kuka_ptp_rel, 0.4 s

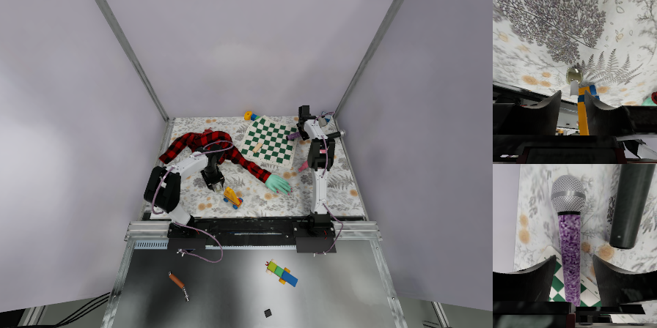R joints 0 148 128 -42 28 68, 598 -354 29, 43 -46 -77, -89 -33 -30, 70. L joints -25 93 61 -59 0 -55, 212 174 59, -2 1 -100, 49 -87 -2, 45. Camera -184 5 957, 51 1 -86, 0 -100 -2

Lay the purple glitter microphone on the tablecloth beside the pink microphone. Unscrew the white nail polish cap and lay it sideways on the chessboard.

R: PTP_REL {A1 -0.01, A2 -0.26, A3 -0.76, A4 0.64, A5 0.00, A6 -0.01}
R: GRIP(70.4)
L: PTP_REL {A1 0.33, A2 -0.16, A3 -0.08, A4 0.09, A5 0.03, A6 -0.07}
L: GRIP(45.8)
